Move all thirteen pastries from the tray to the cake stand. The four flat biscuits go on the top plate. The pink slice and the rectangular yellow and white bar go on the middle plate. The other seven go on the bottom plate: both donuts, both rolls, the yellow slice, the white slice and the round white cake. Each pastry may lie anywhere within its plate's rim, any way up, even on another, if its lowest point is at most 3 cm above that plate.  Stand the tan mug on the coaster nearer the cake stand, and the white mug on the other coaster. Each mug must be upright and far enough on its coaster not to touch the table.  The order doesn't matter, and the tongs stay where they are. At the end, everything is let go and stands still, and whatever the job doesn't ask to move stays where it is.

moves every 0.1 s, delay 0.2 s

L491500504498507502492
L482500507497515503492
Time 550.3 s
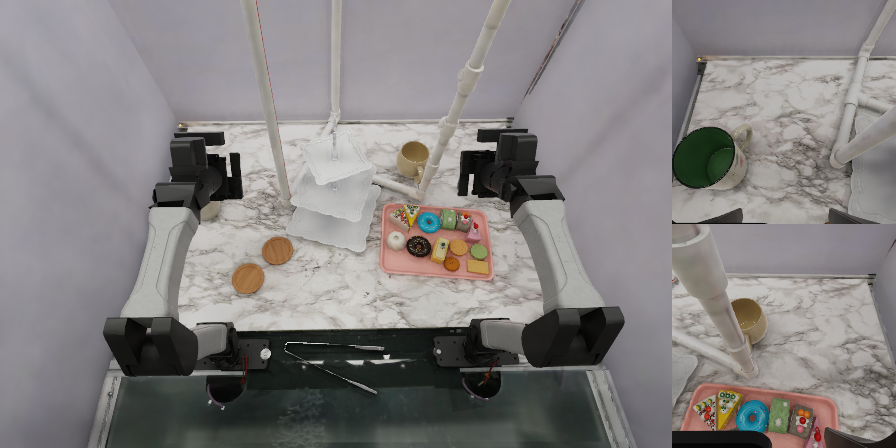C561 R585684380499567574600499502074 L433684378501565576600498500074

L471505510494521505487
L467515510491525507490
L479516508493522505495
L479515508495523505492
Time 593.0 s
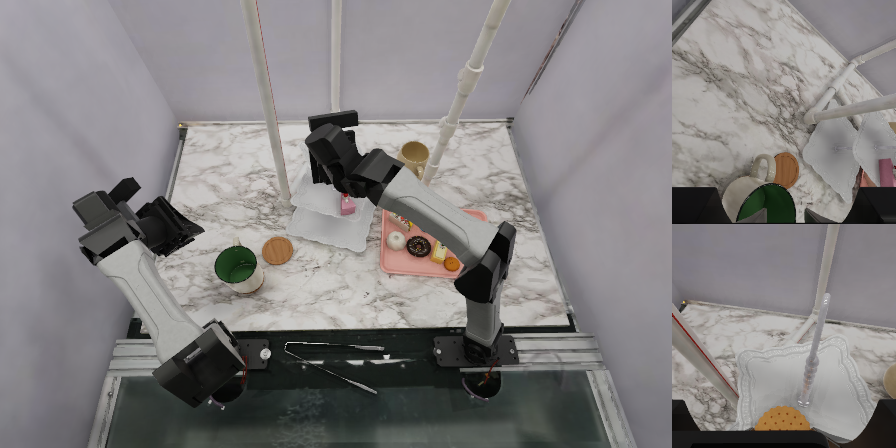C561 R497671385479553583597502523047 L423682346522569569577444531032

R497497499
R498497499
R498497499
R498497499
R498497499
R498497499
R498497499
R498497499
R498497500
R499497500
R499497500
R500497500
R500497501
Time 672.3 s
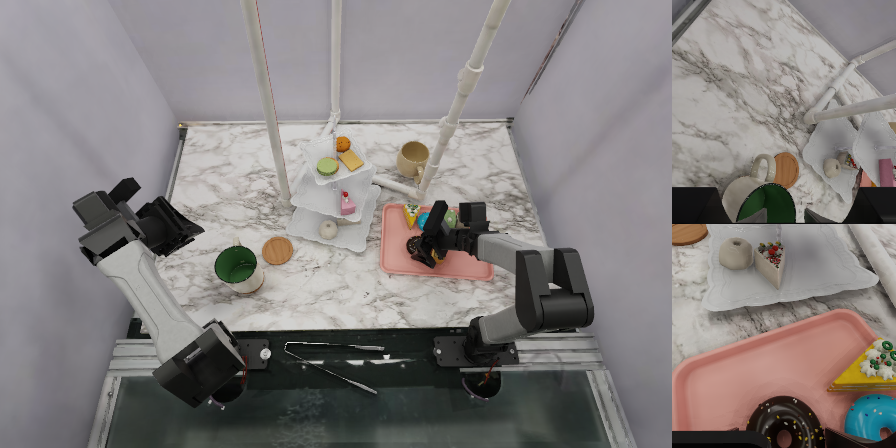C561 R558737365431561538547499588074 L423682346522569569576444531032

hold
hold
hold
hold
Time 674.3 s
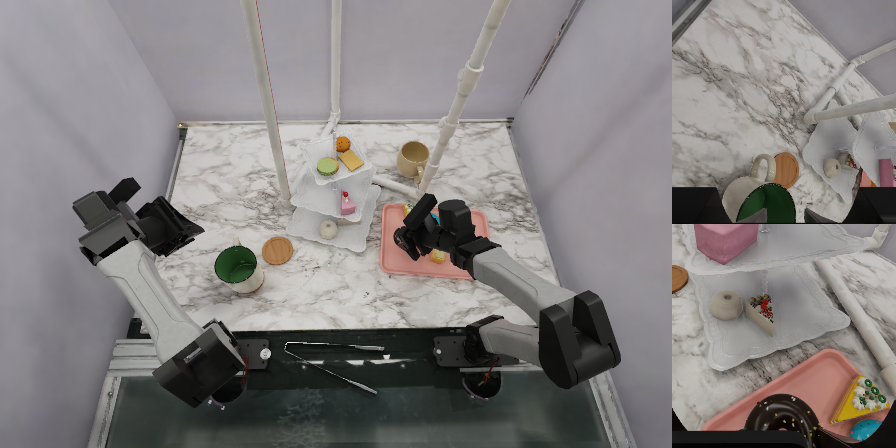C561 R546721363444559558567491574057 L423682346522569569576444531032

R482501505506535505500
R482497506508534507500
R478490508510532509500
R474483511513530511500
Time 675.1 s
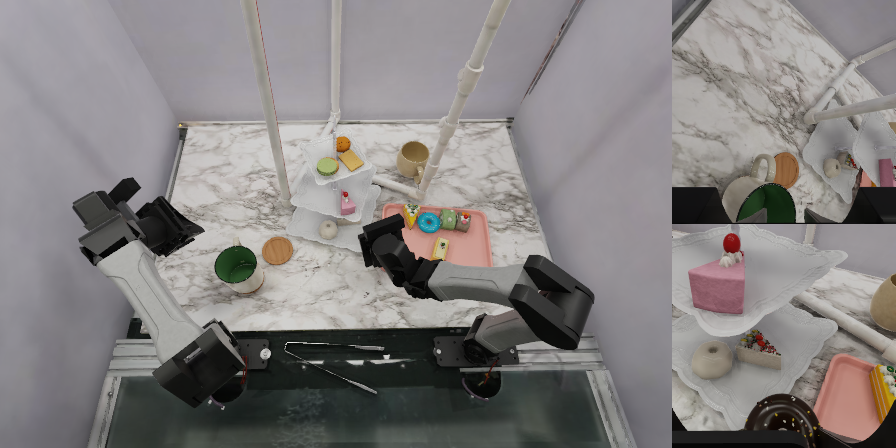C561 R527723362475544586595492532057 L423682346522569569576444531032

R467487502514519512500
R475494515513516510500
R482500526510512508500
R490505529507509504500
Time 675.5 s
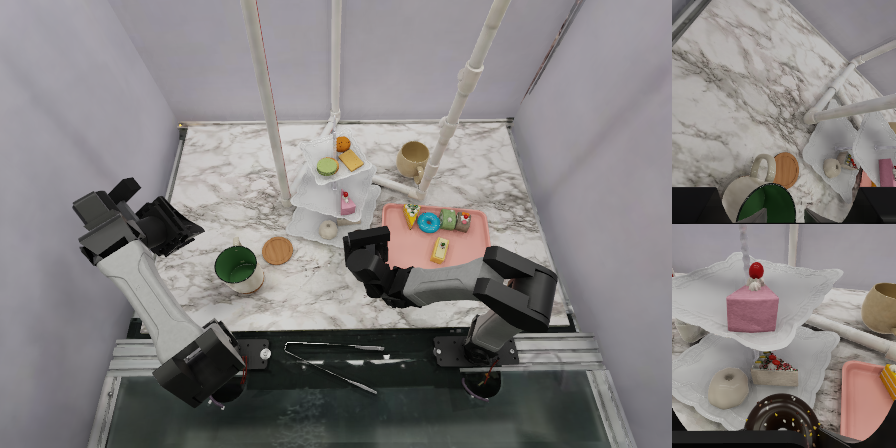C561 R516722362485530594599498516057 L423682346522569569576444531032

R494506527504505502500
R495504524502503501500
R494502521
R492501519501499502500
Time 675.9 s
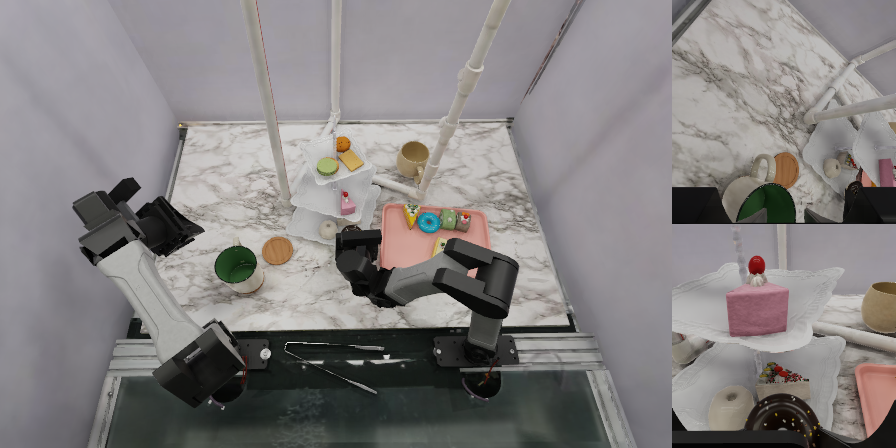C561 R512727368492524597600503508057 L423682346522569569576444531032

R491499516501498502500
R492499510
R493499505
R494498502
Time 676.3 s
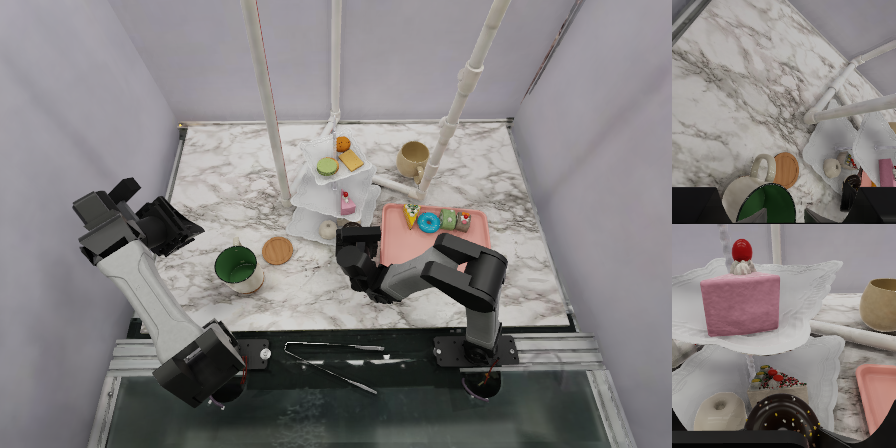C561 R513730371493523597600503506057 L423682346522569569576444531032

R495500500500498500500
R497502499
R498502500
R498502500
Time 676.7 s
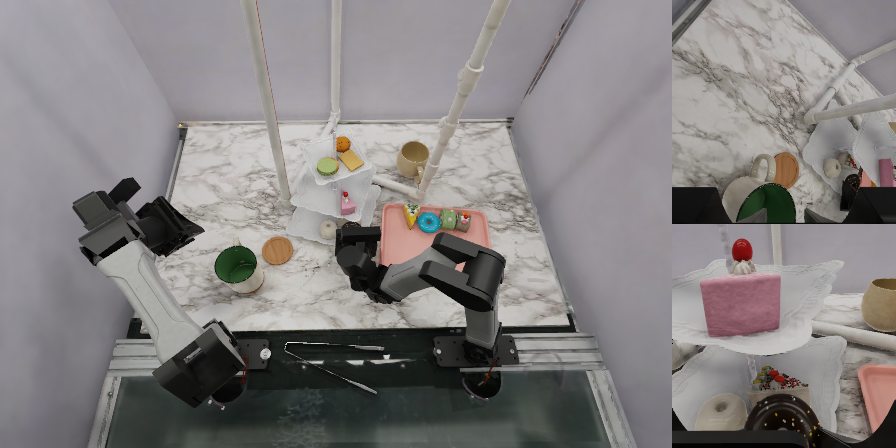C561 R512730372493523597600504506057 L423682346522569569576444531032

R498502500
R498502500
R498501500
R498501500
R498500500
R498500500
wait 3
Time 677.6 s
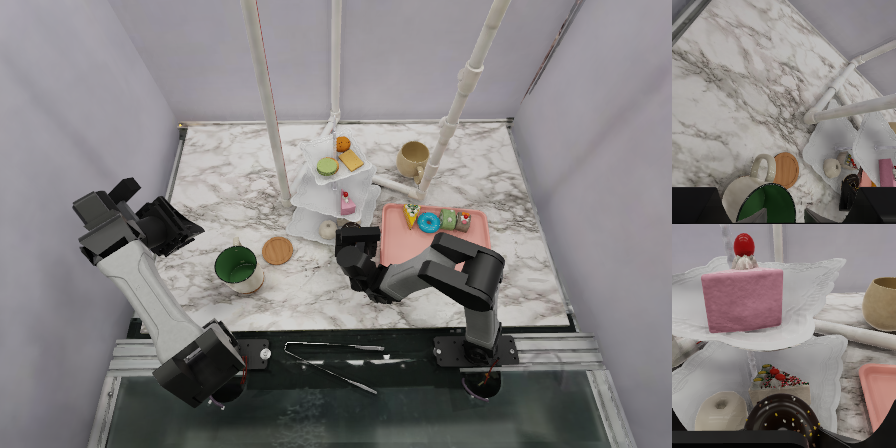C561 R512730372492523597600504507057 L423682346522569569576444531032

hold
hold
R500499501500500500518
R500499501500500500518
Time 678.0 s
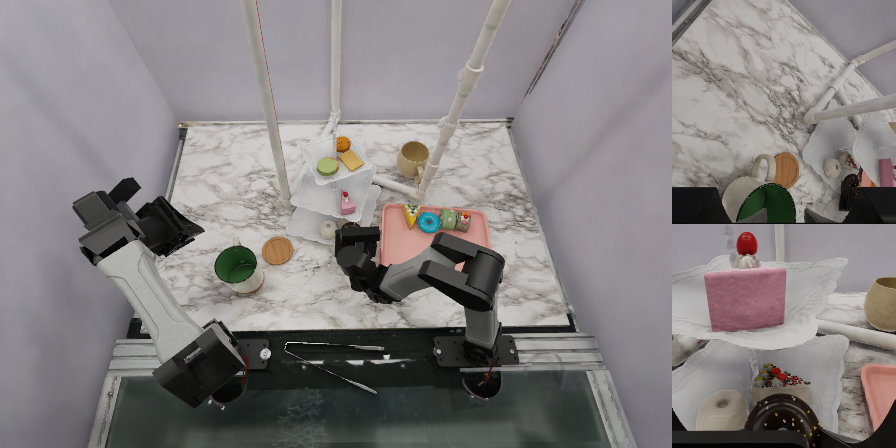C561 R512730371492523597600503508057 L423682346522569569576444531032

R499491499501499502512
R499483497501499503500
R501476492502501505500
R502470486503502506500
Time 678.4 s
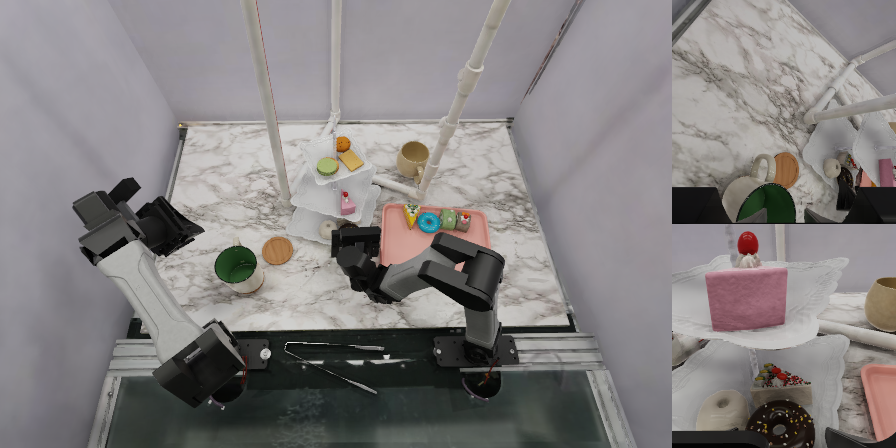C561 R512730371492523597600503508075 L423682346522569569576444531032

R505465477503503507500
R510465470502505506500
R525473474500509508500
R536481480500512510500
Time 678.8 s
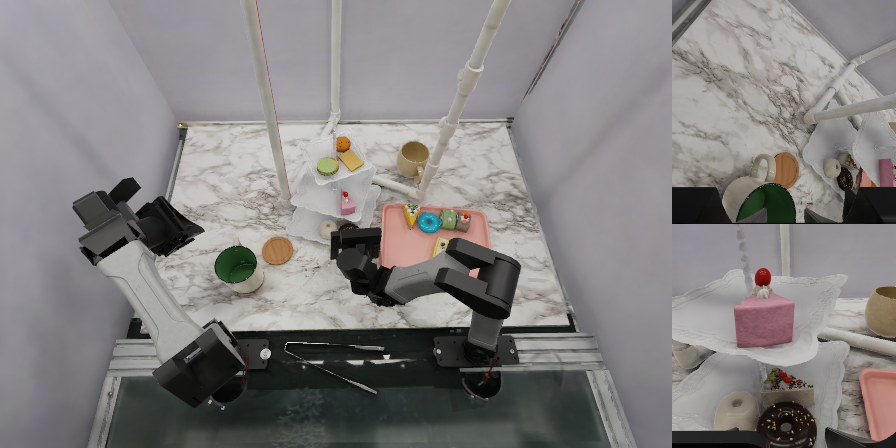C561 R511723366490523597599504510075 L423682346522569569576444531032

R541490487500514510500
R543495488500514509495
R543496488500514509495
R543495489501514509495
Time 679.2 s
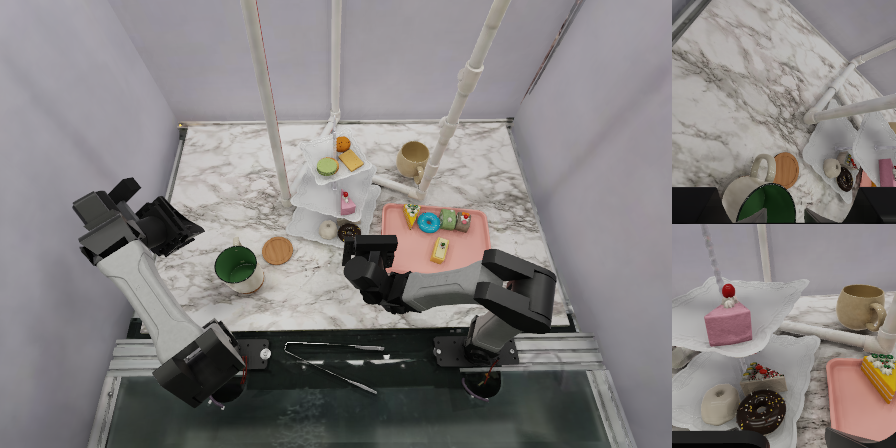C561 R521720359497526597600506502073 L423682346522569569576444531032

R542494490502515510490
R544495490502515509495
R543496490503515510495
R543496491504516510491
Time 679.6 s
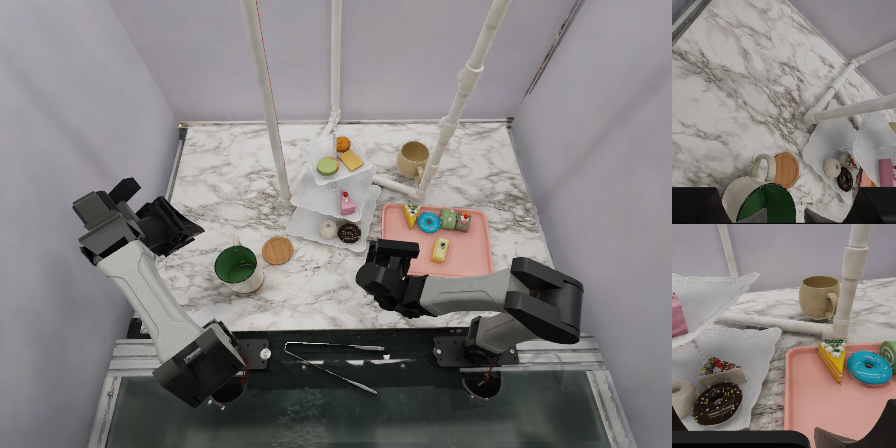C561 R535721355508529595599506490058 L423682346522569569576444531032

R544497491504516510500
R543497491505516510505
R542497490505514508500
R540498490505513507500
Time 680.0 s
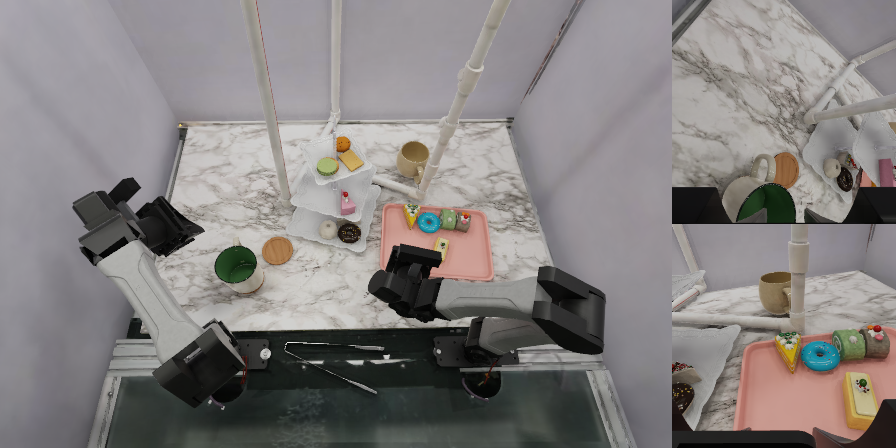C561 R549722350519531593597506478052 L423682346522569569576444531032

R536498491505511506500
R525497495506509506500
R520500499504507504500
R519503501502506501500
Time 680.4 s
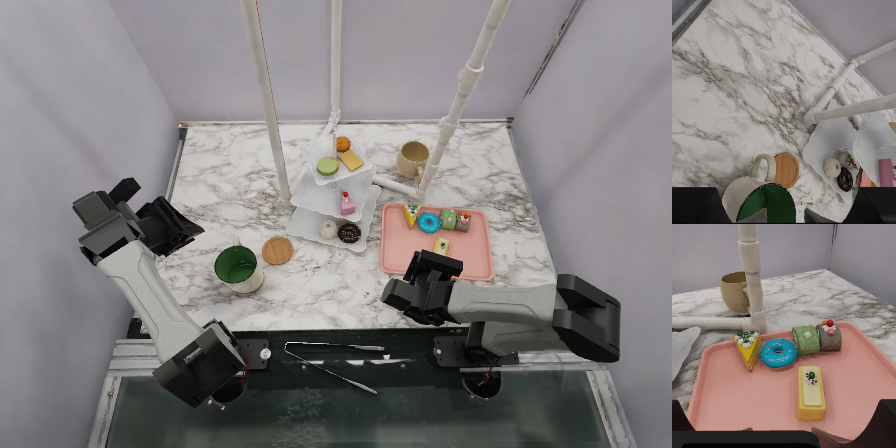C561 R561723345529532590595505468051 L423682346522569569576444531032

R521504500499505498500
R519505500498503498500
R513503500
R509504501498501497500
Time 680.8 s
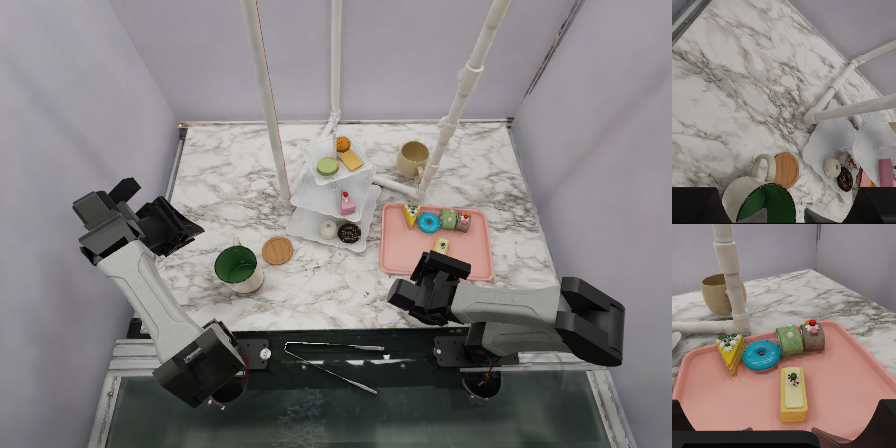C561 R566724345534531589593506463051 L423682346522569569576444531032

R507505504498501497500
R506507506498501497500
R508508505497500495500
R509509504496500493500
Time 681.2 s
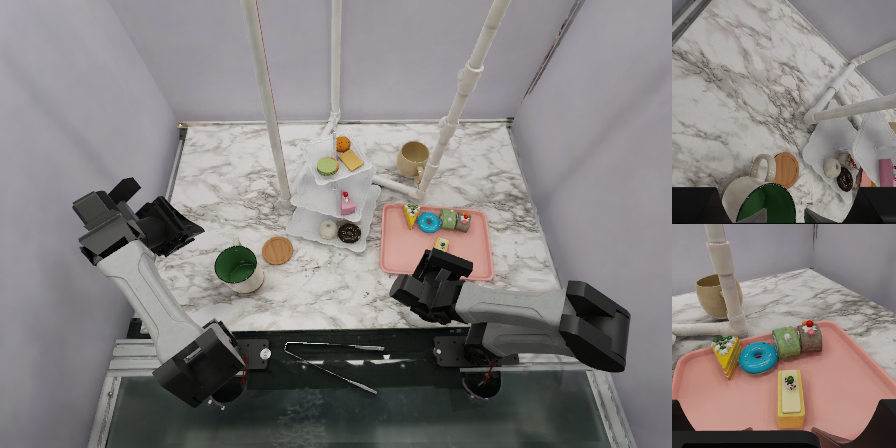C561 R567724347534532588592507462051 L423682346522569569576444531032

R509508501496500493500
R508507499497500494500
R507505498498500497500
R506503499
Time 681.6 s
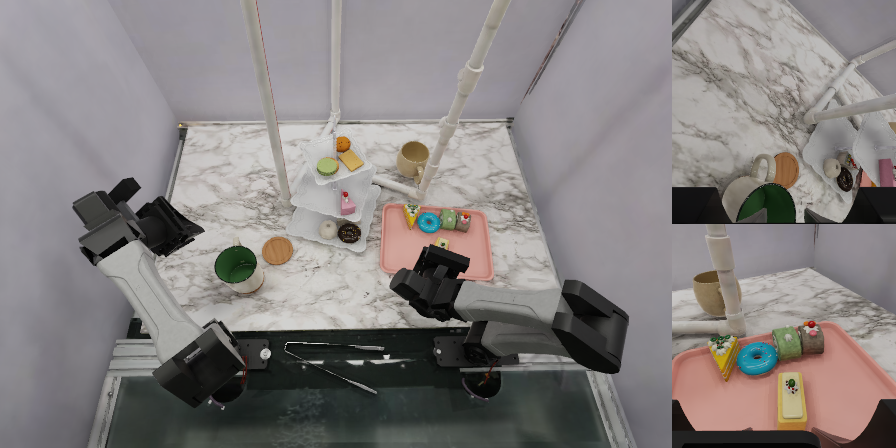C561 R567726349535532588592502462051 L423682346522569569576444531032

R506503499
R506502499
R504501499
hold
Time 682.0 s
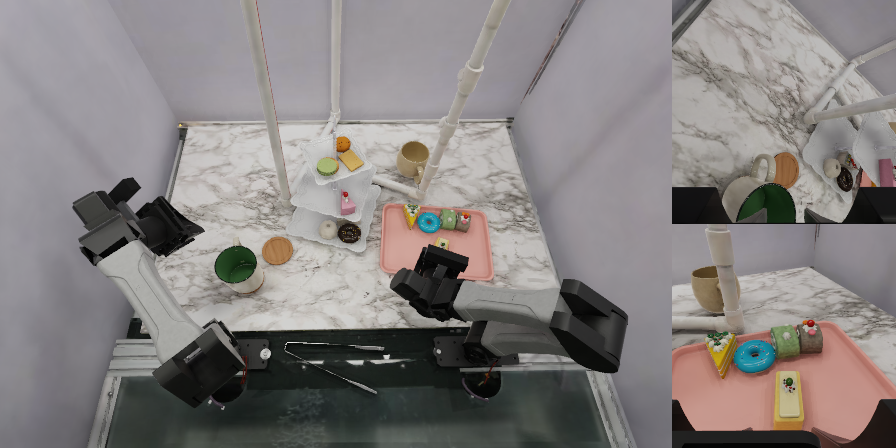C561 R568726348536533587593499462051 L423682346522569569576444531032

hold
hold
hold
hold
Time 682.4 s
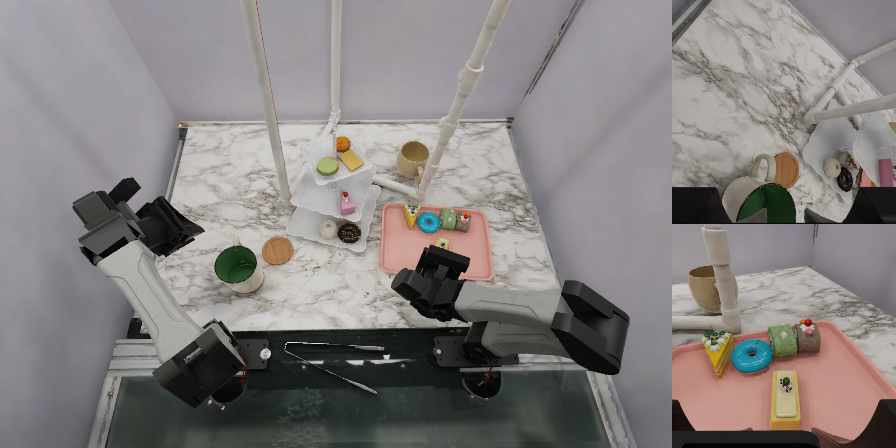C561 R569727348536533587592500462051 L423682346522569569576444531032

hold
R507510506497499497500
R511518512495498495500
R516522511491495489500
R513518503489494486500
R509516503491494488500
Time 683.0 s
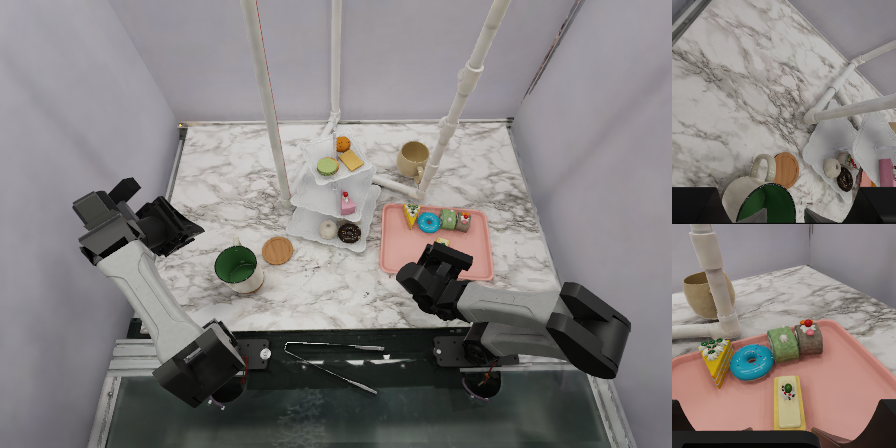C561 R570729352537532587591506460051 L423682346522569569576444531032

R504511508497496495500
R504510509498498497500
R505511506497498496500
R504510506498498497500
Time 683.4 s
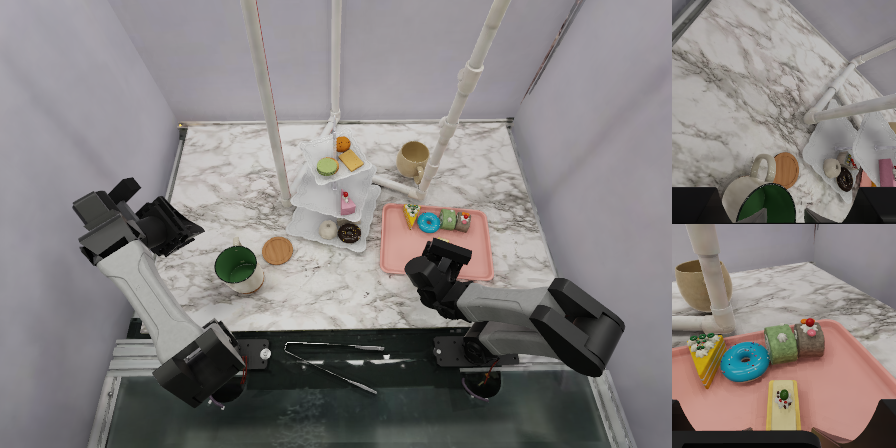C561 R572732355536533587592501462051 L423682346522569569576444531032

R503509506498498497500
R503509505498499497500
R503508504498499497500
R502505502499499498500
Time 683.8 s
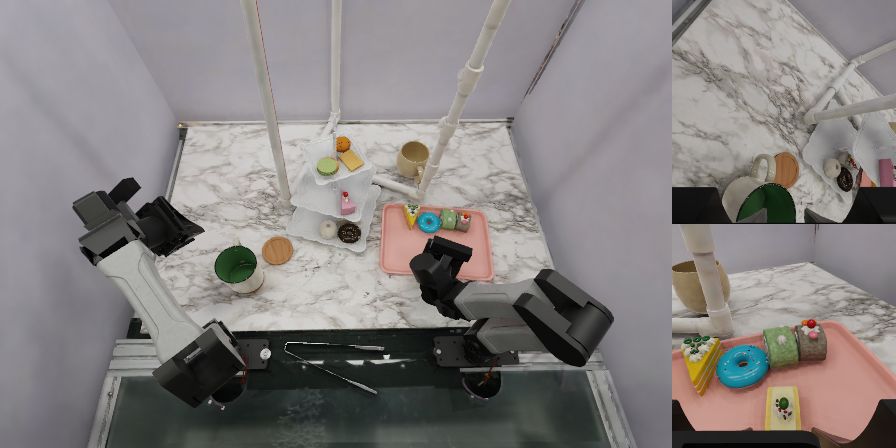C561 R573734358536533588592502462051 L423682346522569569576444531032

R501503500
R500502500
hold
hold
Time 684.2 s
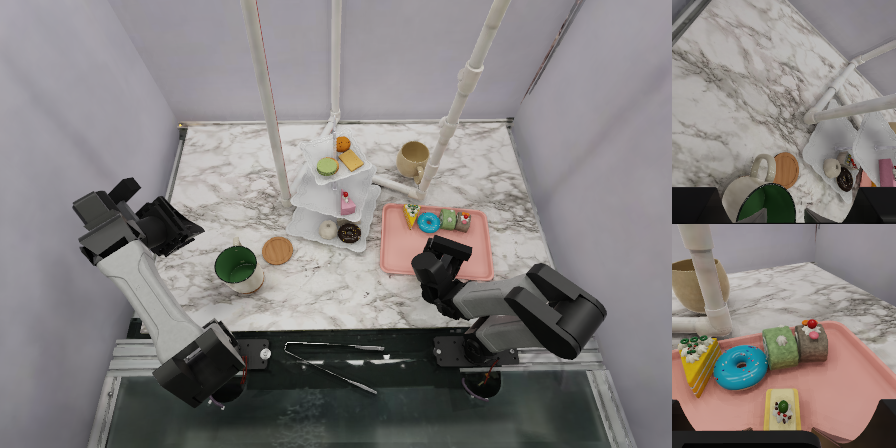C561 R574735359535532588593501462051 L423682346522569569576444531032

hold
hold
hold
hold
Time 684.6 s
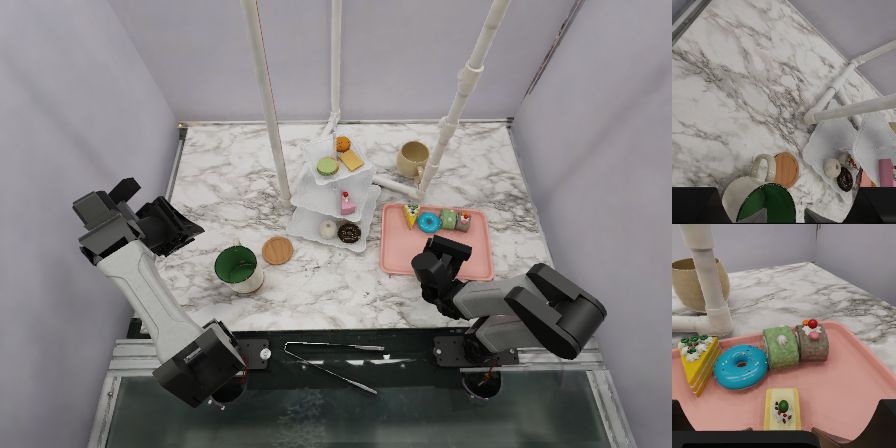C561 R574735359535532588593500463051 L423682346522569569576444531032

hold
hold
hold
hold
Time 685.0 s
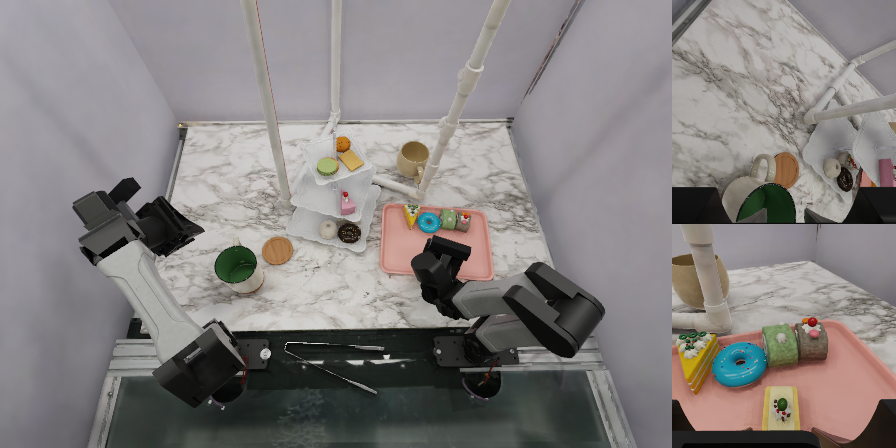C561 R574735359536533587593499463051 L423682346522569569576444531032

R499499501501500501495
R499499501501500501495
R499500500500500501490
R500500500500500500490
R492490505503499503490
R485481510507499506490
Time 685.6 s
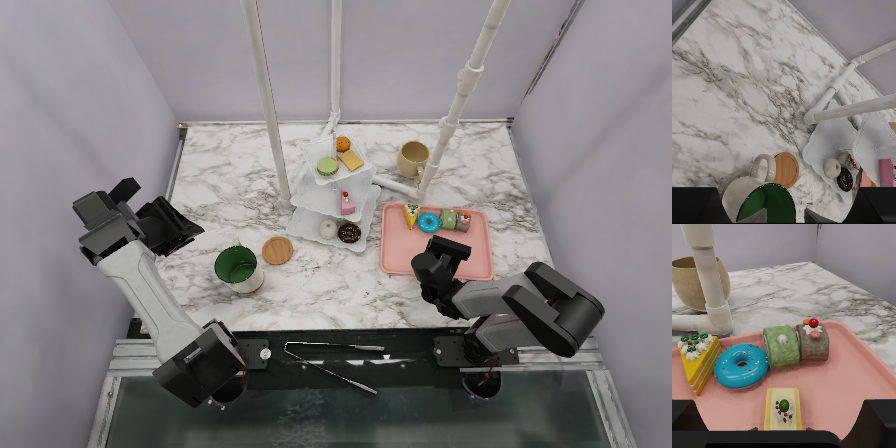C561 R574735359535532588593500463036 L423682346522569569576444531032

R485470508508500508490
R488461506509502508490
R490453500509502508490
R492449497508503506495
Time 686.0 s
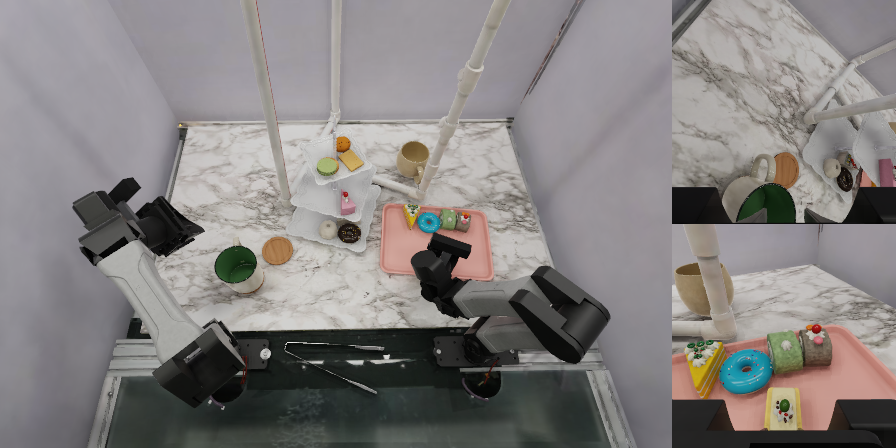C561 R573732360534532588593502463023 L423682346522569569576444531032

R479450497507500505490
R464452501508498504495
R456458503509497504495
R457464504510498503495
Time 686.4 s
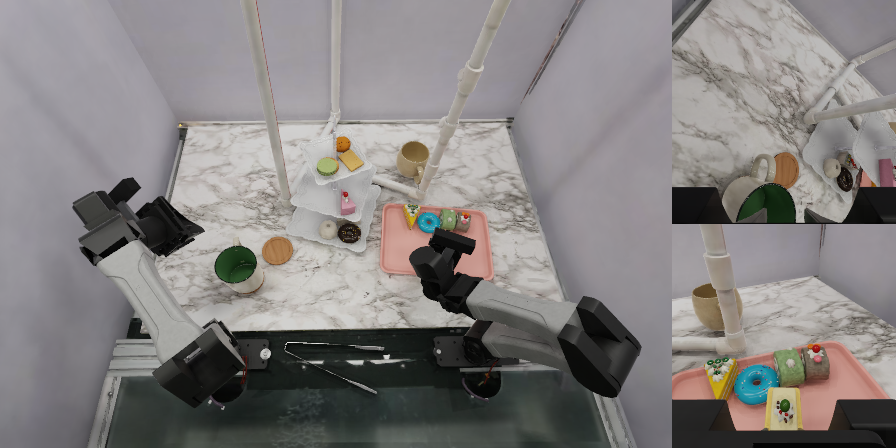C561 R569720358532531589594502465022 L423682346522569569576444531032

R462470504509498502505
R464471504508498501500
R464469503508497501500
R462468503508496500500
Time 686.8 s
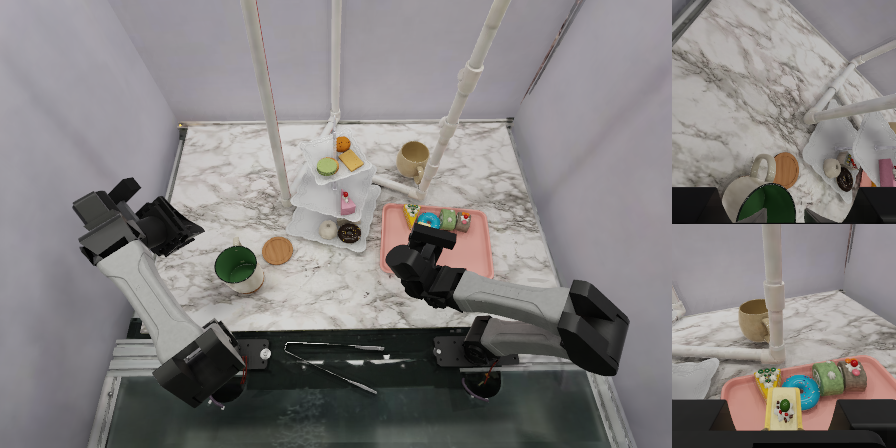C561 R554711359526527593596505472022 L423682346522569569576444531032

R475476502507498500500
R474476502507498499500
R470474501506498498500
R463470501507497498500
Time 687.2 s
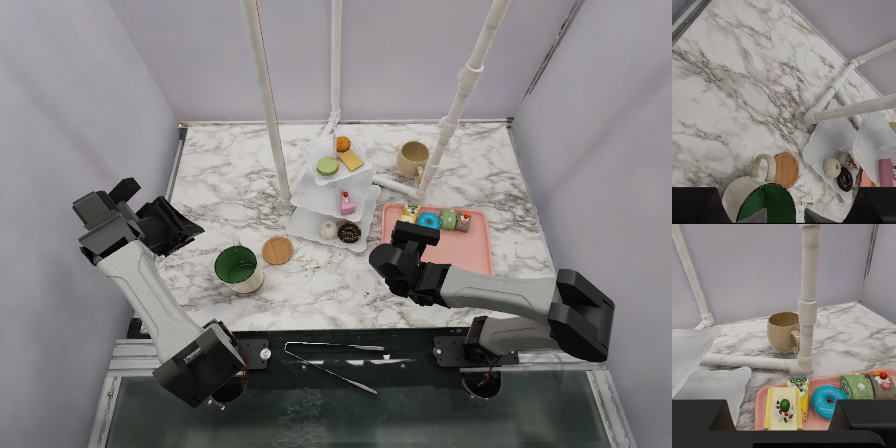C561 R544705360521522595597506477022 L423682346522569569576444531032

R461469501507496499500
R463471501507496497500
R464472500506496496500
R463474501506496495500
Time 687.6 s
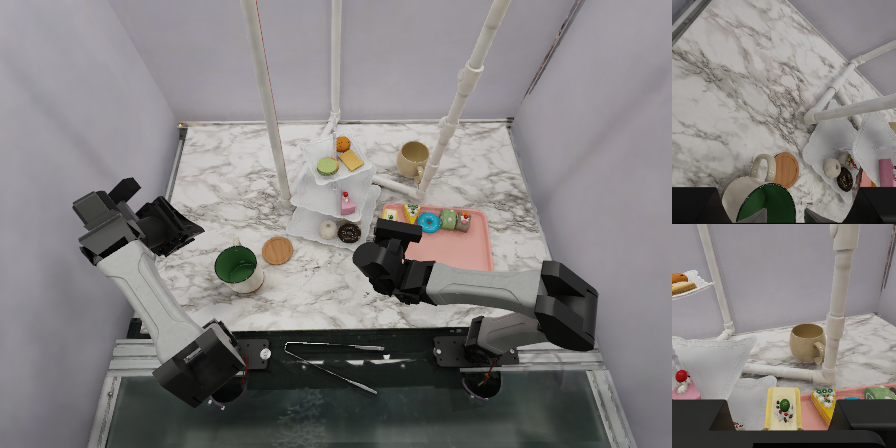C561 R532698361516517597598507483022 L423682346522569569576444531032

R462475502506496495500
R461477502506496494500
R461481504505496493500
R461483505505496493500
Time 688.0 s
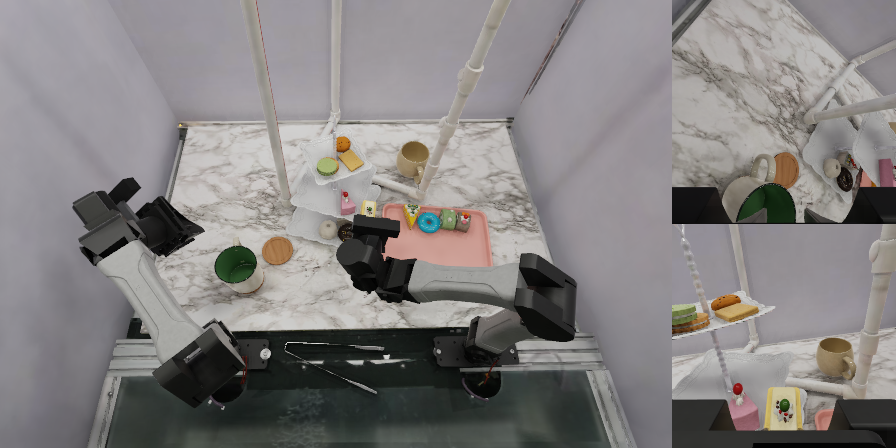C561 R518692363510511599599508489022 L423682346522569569576444531032

R460485507504495493500
R469489503503496494500
R469492509503495495500
R466493515504495497500
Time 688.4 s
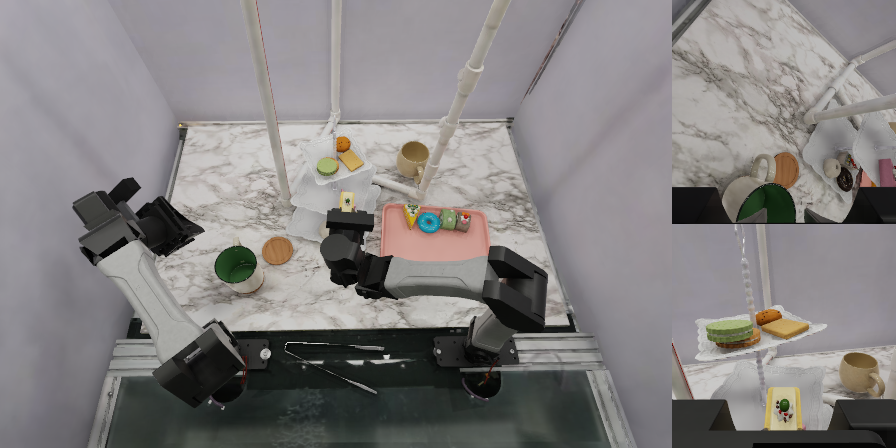C561 R506688366506505600600505494022 L423682346522569569576444531032

R462495521504495497500
R472497516502496497500
R480505521502498498500
R484508524503499501500
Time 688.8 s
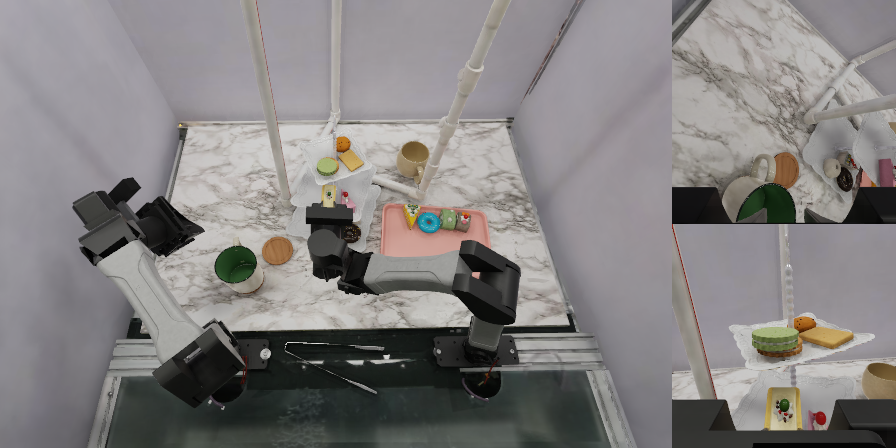C561 R495687371502501600600504498022 L423682346522569569576444531032

R485512526
R489510517
R492507513501499501500
R493503511501499503500
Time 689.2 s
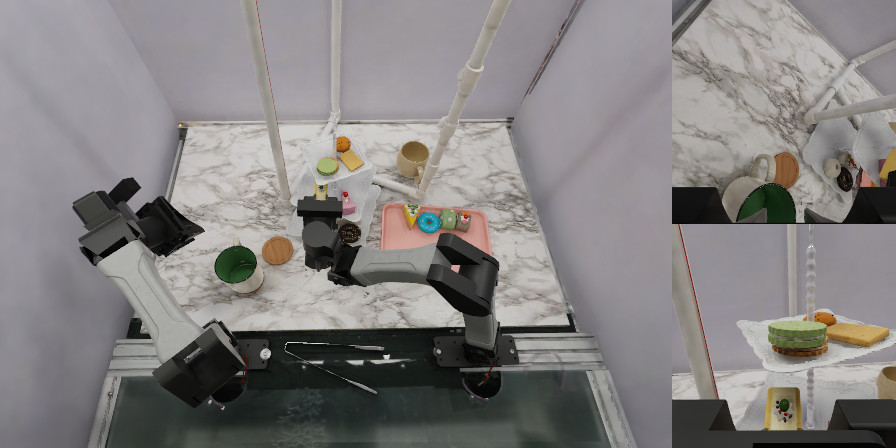C561 R492691378502500600600504498022 L423682346522569569576444531032

R495504512
R496506511
R495505509501500503500
R494502506501500503500
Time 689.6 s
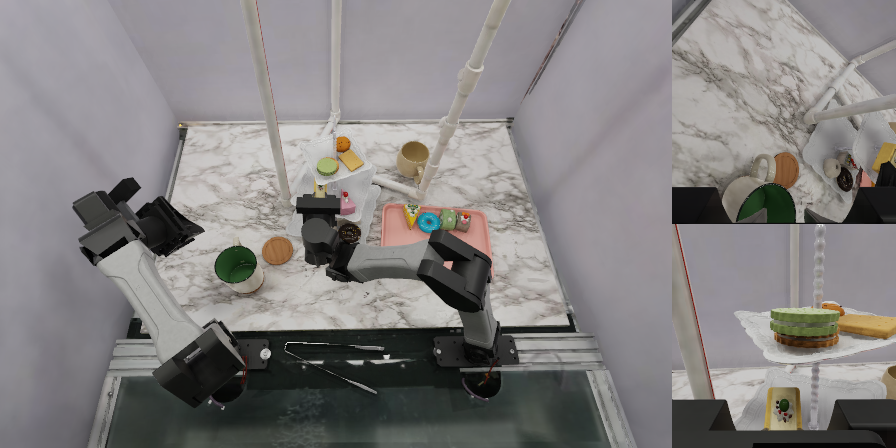C561 R491694382502500600600503498022 L423682346522569569576444531032

R496502503
R498502502500500501500
R500503500
R501504500500500499500
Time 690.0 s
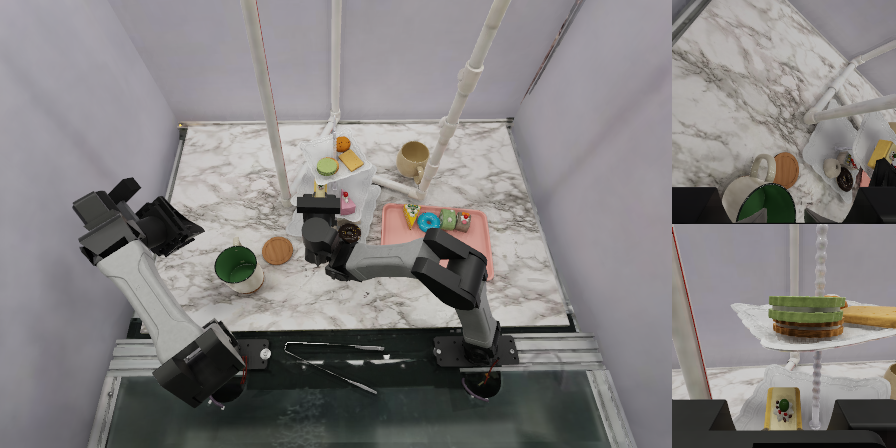C561 R491696383502499600600503498022 L423682346522569569576444531032

R500505500
R500505500
R501506500
R501506500
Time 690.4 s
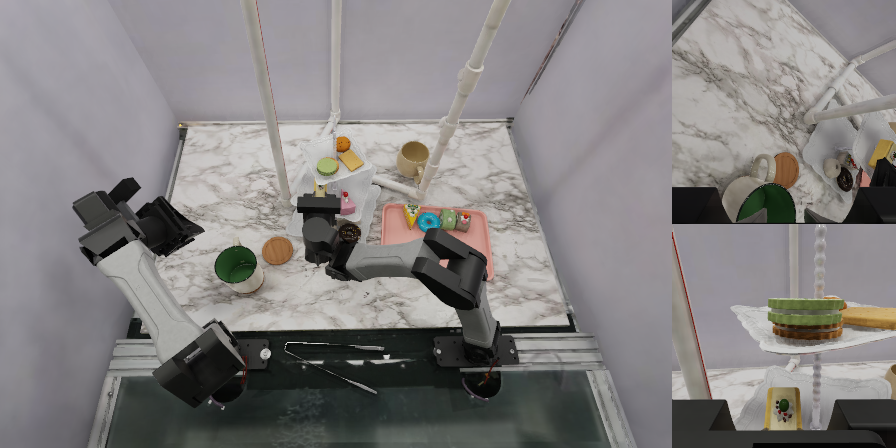C561 R491696383502499600600504498022 L423682346522569569576444531032

R501506500
R501506499
R501506499
R501504499
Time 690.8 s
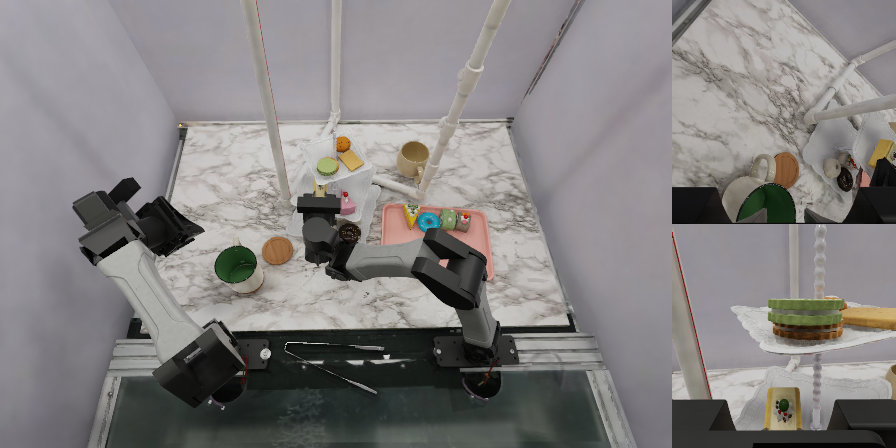C561 R491696383502499600600504498022 L423682346522569569576444531032

R501503499
hold
hold
hold
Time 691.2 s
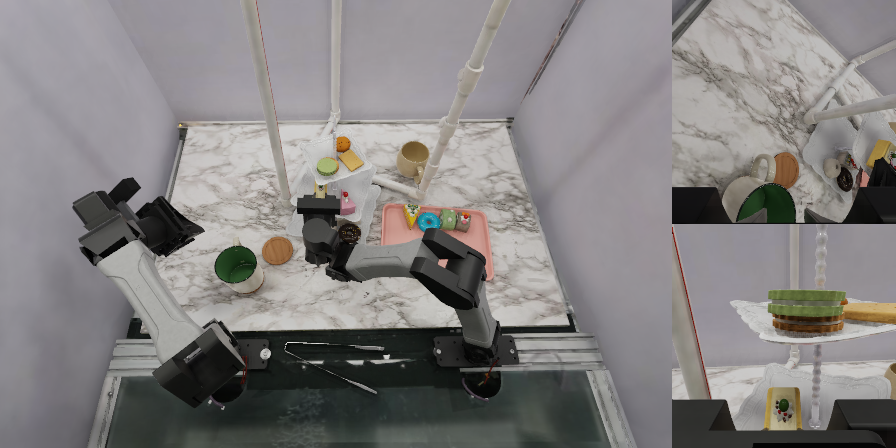C561 R491697383502499600600503498022 L423682346522569569576444531032

hold
R500500500500500501521
R499500500500500501521
R499488494501500503513
R498476489502499505500
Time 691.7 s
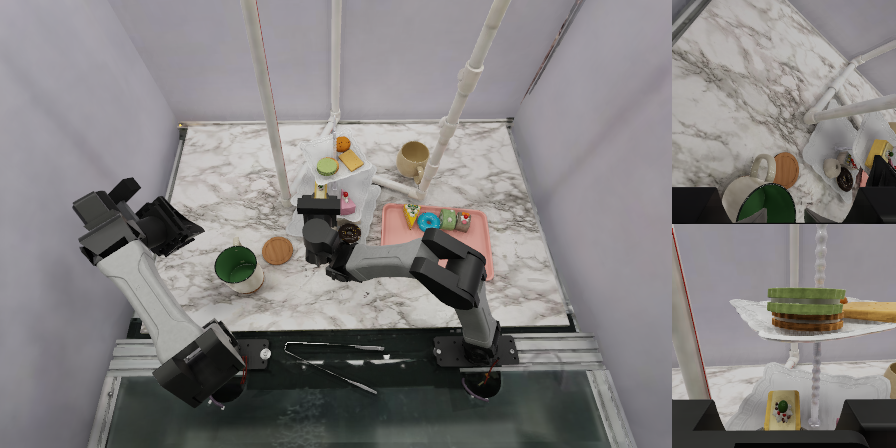C561 R491697383502499600600503498038 L423682346522569569576444531032

R501471484501500505500
R505467479501502506500
R506456471501500508500
R509451466500500510500
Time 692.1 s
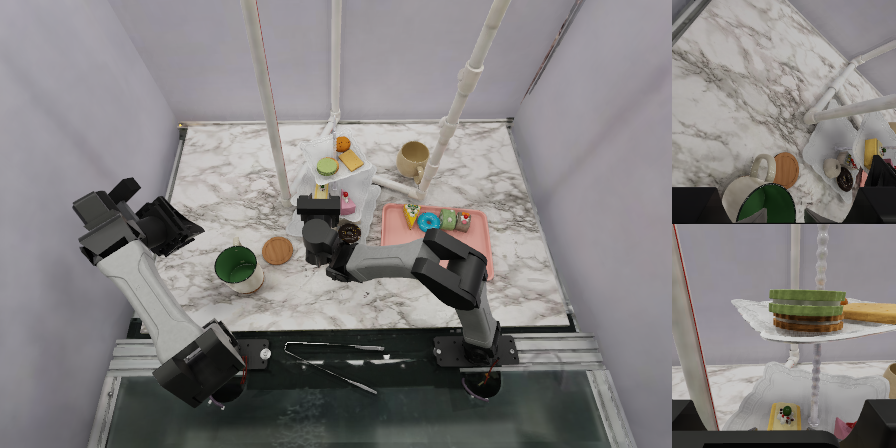C561 R491697382501500600600502499043 L423682346522569569576444531032

R521460474495496507500
R533471483491493504500
R538482490489491503506
R537488495489490503506
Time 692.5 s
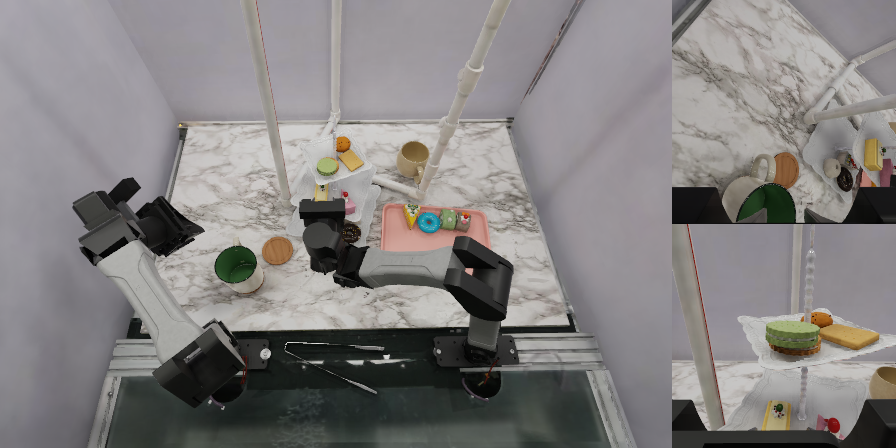C561 R496689373498505600600498502043 L423682346522569569576444531032

R528491497491491504500
R527495496490489501500
R530498495488487498500
R526497496490488498500
